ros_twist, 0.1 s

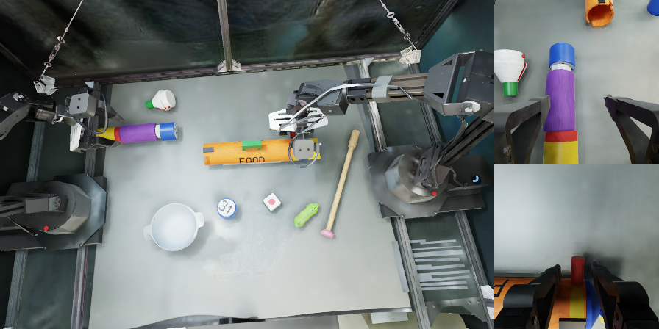R 172 -170 40, 3 0 -100, -1 -100 0, 35. L 187 306 112, 0 -70 -72, -100 3 -3, 60. Camera -181 -17 835, 32 -1 -95, -9 -100 -1

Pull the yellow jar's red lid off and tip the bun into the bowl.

right_twist: {linear: {x: 0.000, y: 0.000, z: 0.000}, angular: {x: 0.00, y: 0.00, z: 0.00}}
right_gripper: {position: 0.035}
left_twist: {linear: {x: 0.023, y: 0.119, z: -0.030}, angular: {x: -0.02, y: 0.07, z: 0.05}}
left_gripper: {position: 0.062}
